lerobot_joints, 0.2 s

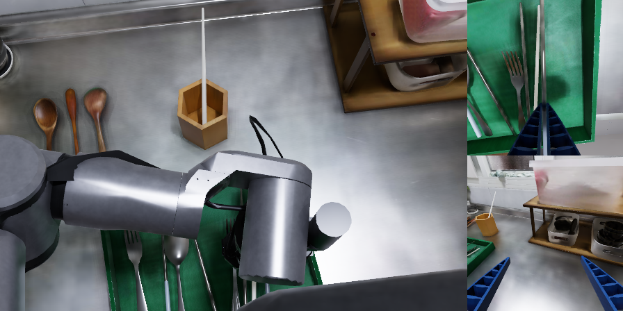R joints 22 -11 -61 -110 73 -81 15, 246 -409 204, 90 37 -25, 38 -93 -1, 101. L joints -79 24 -82 -108 70 81 -10, 222 -31 68, 0 -1 -100, -5 -100 1, 5. Camera 140 28 841, 31 -4 -95, -12 -99 0
{"right_j1.pos": 22.4, "right_j2.pos": -11.5, "right_j3.pos": -61.4, "right_j4.pos": -110.1, "right_j5.pos": 73.2, "right_j6.pos": -81.4, "right_j7.pos": 15.2, "right_grip.pos": 100, "left_j1.pos": -79.1, "left_j2.pos": 23.9, "left_j3.pos": -81.9, "left_j4.pos": -108.4, "left_j5.pos": 69.6, "left_j6.pos": 81.4, "left_j7.pos": -10.1, "left_grip.pos": 5}

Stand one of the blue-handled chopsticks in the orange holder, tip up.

{"right_j1.pos": 22.4, "right_j2.pos": -11.5, "right_j3.pos": -61.4, "right_j4.pos": -110.1, "right_j5.pos": 73.2, "right_j6.pos": -81.4, "right_j7.pos": 15.2, "right_grip.pos": 100, "left_j1.pos": -79.0, "left_j2.pos": 23.9, "left_j3.pos": -81.4, "left_j4.pos": -107.9, "left_j5.pos": 69.2, "left_j6.pos": 81.2, "left_j7.pos": -9.1, "left_grip.pos": 0}
